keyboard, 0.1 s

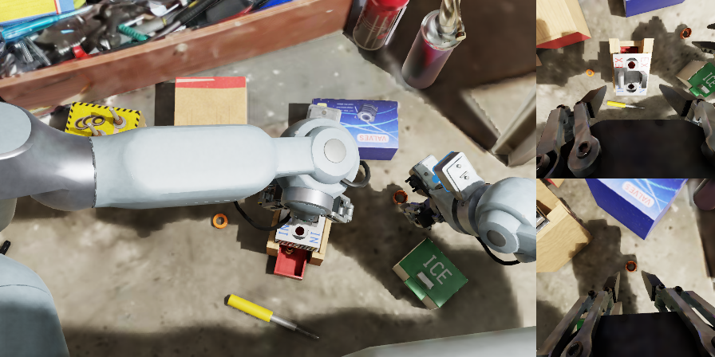R 245 1118 260, -24 93 28, 78 1 63, 40. L 55 1015 213, 0 100 0, 98 0 -20, 90. Camera 1177, 0 97 26, 100 0 0

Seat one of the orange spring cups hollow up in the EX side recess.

R> d3 f2 w1 k1 e1 l1 L> x1
